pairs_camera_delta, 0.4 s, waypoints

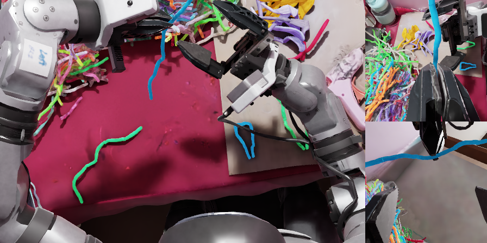R 24 -123 712, -84 -45 -31, 53 -51 -68, 78. L -23 -123 676, 78 -10 62, 23 96 -13, 3. Camera 940, -12 -9 -99

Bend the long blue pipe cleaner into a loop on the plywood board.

R: position x=+0 y=+0 z=-3 rotation rx=+0.3 ry=-0.4 rz=+0.0 grip=+1 | L: position x=+31 y=+12 z=+13 rotation rx=+1.1 ry=-5.9 rz=-2.0 grip=-3
